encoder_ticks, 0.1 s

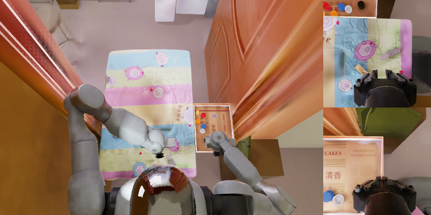R joints -71 43 -2 106 123 34 80, 272 -335 -21, 0 -18 -98, -100 1 0, 3. L joints -24 -77 104 -114 -99 39 -20, 247 -16 84, 0 -14 -99, -100 -3 1, 23. Camera 14 11 1418, 35 -2 -94, -1 -100 2
1242,2541,2027,3251,3451,2434,2956,3,1775,1173,3229,755,920,2493,1818,23

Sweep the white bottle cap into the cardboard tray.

1243,2517,2038,3288,3458,2443,2984,0,1775,1173,3230,756,922,2494,1819,23
